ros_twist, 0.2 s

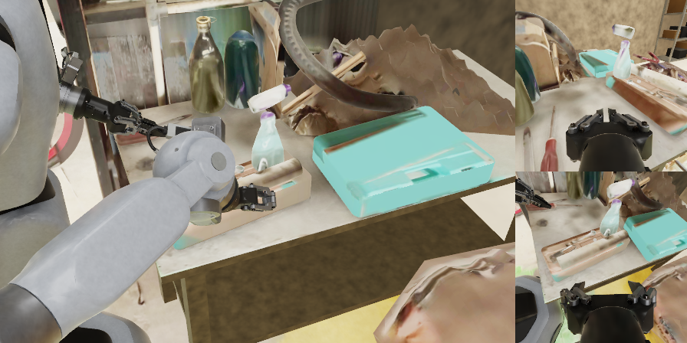R 343 -182 160, 41 48 -78, 88 -44 20, 90. L 302 187 99, 83 -36 -43, -39 -92 0, 11. Camera 85 -838 807, 31 72 -62, 92 -40 0

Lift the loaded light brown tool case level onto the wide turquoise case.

right_twist: {linear: {x: 0.045, y: 0.158, z: -0.070}, angular: {x: -0.52, y: 0.19, z: 1.02}}
right_gripper: {position: 0.090}
left_twist: {linear: {x: 0.040, y: -0.181, z: -0.096}, angular: {x: -0.08, y: -0.23, z: -0.17}}
left_gripper: {position: 0.000}
